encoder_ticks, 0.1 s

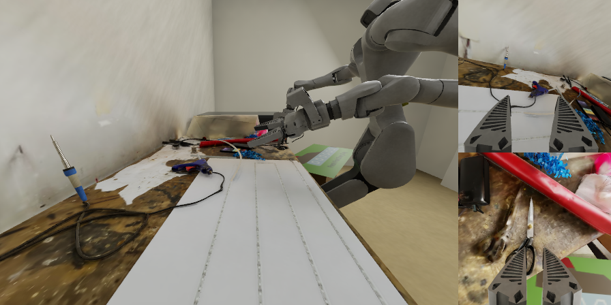R joints -118 -87 30 -118 139 -43 -59, 349 -387 28, 19 -5 -98, -21 -98 1, 43. L joints 141 -17 -10 -168 -16 31 -11, 354 266 201, 93 1 -37, 11 -96 27, 116. Camera 176 886 327, 39 -88 -28, -91 -41 -1
711,1053,2392,703,3633,1560,1381,43,3654,1859,1929,134,1868,2403,1923,116

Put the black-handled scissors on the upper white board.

711,1053,2392,703,3633,1559,1381,43,3654,1859,1929,134,1868,2403,1923,116
